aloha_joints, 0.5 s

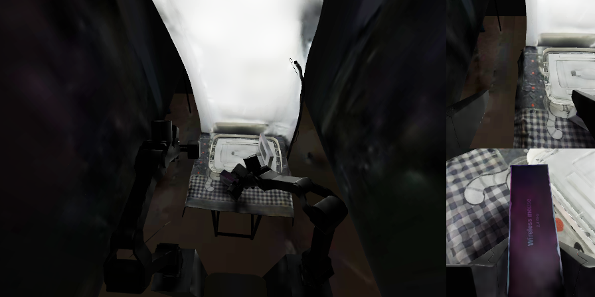R joints 31 108 59 -3 -17 -19, 359 28 41, 35 56 -75, 83 -56 -2, 34. L joints 0 70 75 -43 0 0, 356 250 293, 78 1 -63, 1 -100 0, 86. Camera -116 48 833, 66 4 -75, 5 -100 -1
[-0.009, 1.226, 1.300, -0.758, -0.008, -0.007, 1.00, 0.546, 1.884, 1.027, -0.048, -0.290, -0.326, 0.40]

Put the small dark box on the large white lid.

[-0.009, 1.226, 1.300, -0.758, -0.008, -0.007, 1.00, 0.546, 1.872, 1.036, -0.070, -0.290, -0.325, 0.00]
